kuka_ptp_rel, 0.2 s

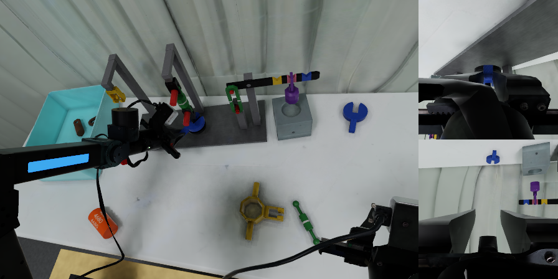R joints -19 43 24 -6 -10 -4, 297 -310 247, 89 -8 -46, 9 100 0, 33. L joints -7 127 72 9 21 24, 521 150 65, 61 -41 -68, 59 81 4, 14. Camera 165 -189 705, 45 32 -84, 20 -95 -26

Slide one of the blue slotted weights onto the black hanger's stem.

R: GRIP(33.9)
L: PTP_REL {A1 -0.15, A2 0.27, A3 0.24, A4 0.07, A5 -0.10, A6 -0.11}
L: GRIP(0.0)
